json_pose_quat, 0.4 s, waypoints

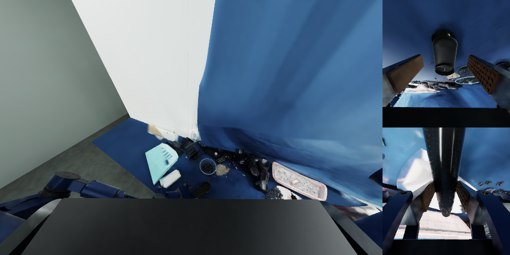R 114 -713 36, 34 -4 -94, 12 99 0, 38. L 219 -27 82, 28 -49 -83, 87 49 1, 74. Base. Camera 20 1 896, 71 -1 -71, 0 -100 1
{"right": {"position": [0.114, -0.713, 0.036], "rotation": [0.174, 0.061, 0.983, -0.008], "gripper": 0.038}, "left": {"position": [0.219, -0.027, 0.082], "rotation": [0.256, 0.483, 0.825, -0.146], "gripper": 0.074}, "base": [0.000, 0.000, 0.000]}

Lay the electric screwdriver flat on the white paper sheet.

{"right": {"position": [0.114, -0.714, 0.032], "gripper": 0.028}, "left": {"rotation": [0.255, 0.483, 0.825, -0.146], "gripper": 0.075}, "base": [0.000, 0.000, 0.001]}
